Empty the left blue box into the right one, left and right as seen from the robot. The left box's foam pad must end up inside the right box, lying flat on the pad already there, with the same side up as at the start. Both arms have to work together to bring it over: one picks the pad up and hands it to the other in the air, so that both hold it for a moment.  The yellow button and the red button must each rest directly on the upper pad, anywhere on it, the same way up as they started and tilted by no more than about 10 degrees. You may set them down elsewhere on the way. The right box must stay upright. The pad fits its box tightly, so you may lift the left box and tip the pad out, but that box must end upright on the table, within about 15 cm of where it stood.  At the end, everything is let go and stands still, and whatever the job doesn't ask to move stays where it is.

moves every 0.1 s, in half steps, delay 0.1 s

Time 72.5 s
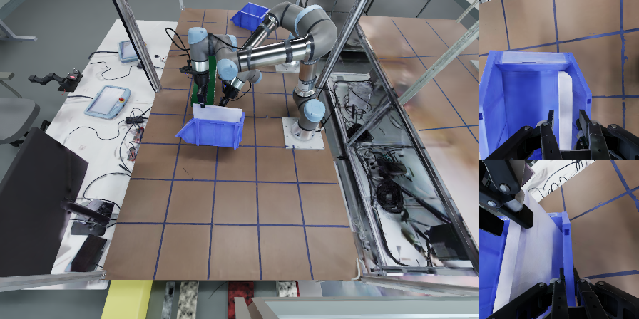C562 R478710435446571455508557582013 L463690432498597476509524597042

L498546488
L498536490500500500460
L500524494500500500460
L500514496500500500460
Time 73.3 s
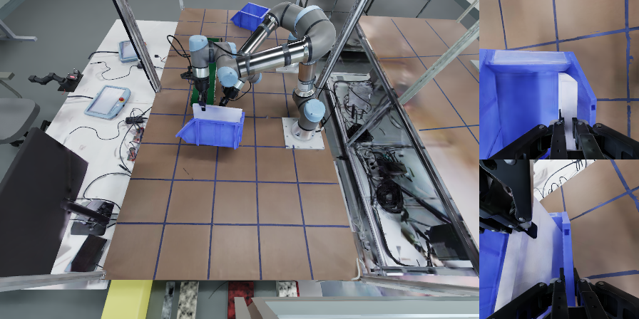C562 R478710435446571455508557582013 L463696430497597476509525597013

L500504498500500498487
hold
hold
hold
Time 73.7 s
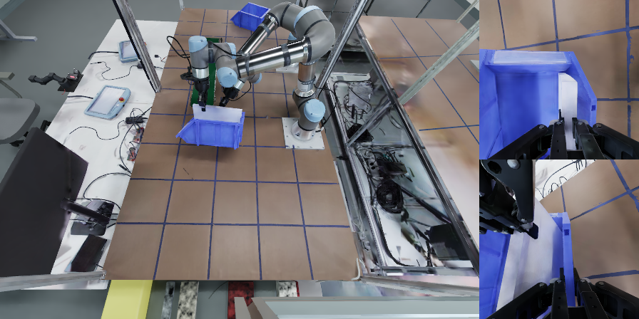C562 R478710435446571455508557582013 L463697430498597476509524597013

hold
R500510500504500500490 L500490492504500500490
R500518500510500500490 L499482484506500500490
R500526500514500500490 L497476476508500500490
R500536500518500499490 L497470472510500502490
R502542500524500497490 L497466470512500502490
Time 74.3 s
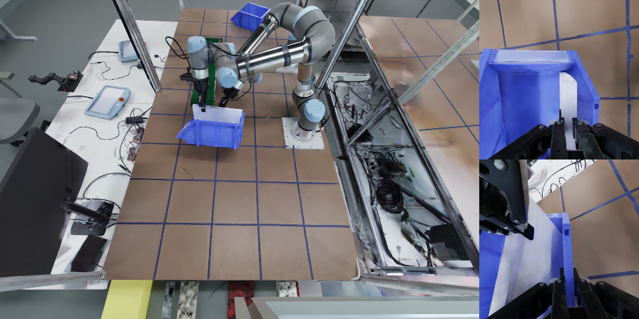C562 R478711435446572457508555583013 L463696428499597477509523597013

R502542500528500497490 L497464468512500502490
R502536500526500497490 L497470474510500502490
R502536502528500497490 L499468474510500500490
R502536502530498497490 L499468474510500500490
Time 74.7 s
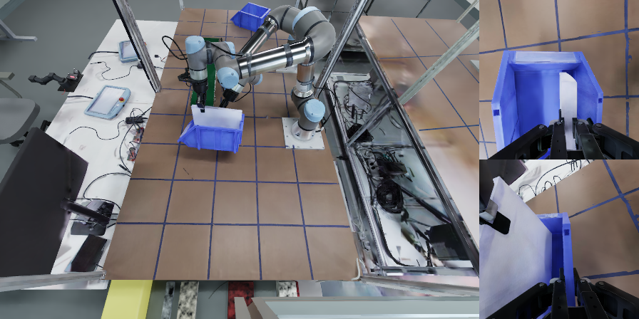C562 R477714435446576465508547588013 L462692424499598482509518598013

R502530502524498497490 L499472478508500500490
R502532502528498495490 L497470476508500500490
R502534502530500495490 L497470474510500502490
R502530500526500497490 L497476478508500502490
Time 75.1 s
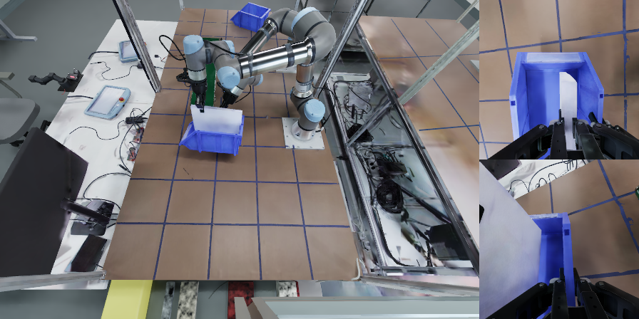C562 R477717436447580473508537593013 L462689421499599485509515598013

R504532500528500497490 L497474476510500502490
R504534500530500497490 L497472474510500500490
R504530502526500497490 L497476480508500500490
R502532502530500497490 L497474478508500500490
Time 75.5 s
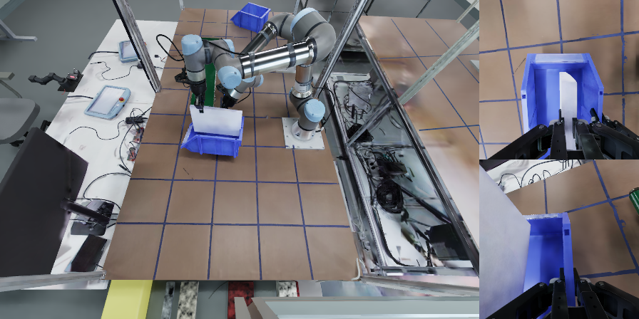C562 R477720436448583482509526596013 L462686418499599489509511599013

R502532502532500495490 L497472476508500500490
R502536502534500495490 L497470472510500500490
R502536502536500495490 L497468470512500500490
R504536502530500497490 L499468470512500500490
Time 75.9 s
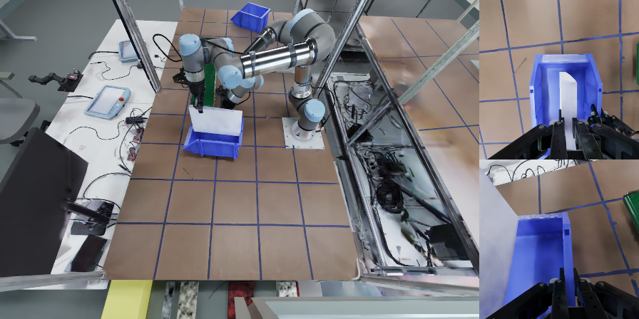C562 R477723436449586493509514599013 L462683415500600493509507599013

R504536502524498497490 L499470470510500500490
R504536502518498497490 L497470472510500500490
R502536502514498498490 L497472472510500500490
R502528502510500498490 L497478480508500502490
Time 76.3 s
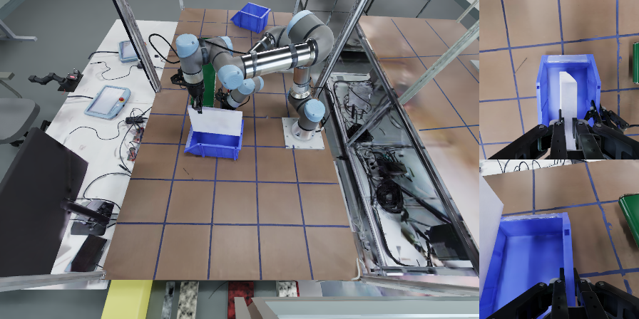C562 R478726436450586502509504600013 L462680411501600497509503600013

R502522500506500498490 L498484488
R502516500504500500531 L498490494
R504514500504500500531 L498494498
R504512500502500500531
